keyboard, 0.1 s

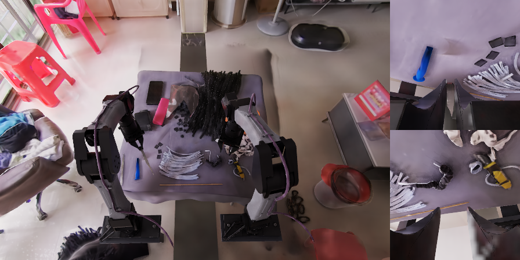R 120 788 365, -4 100 -3, 92 2 -38, 34. L -251 813 396, 6 99 -10, 86 0 51, 10. Camera 886, -1 86 51, 100 1 0

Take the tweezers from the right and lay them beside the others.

R> d6 f3 s3 q4 L> a11 f3 s2 e3 x10
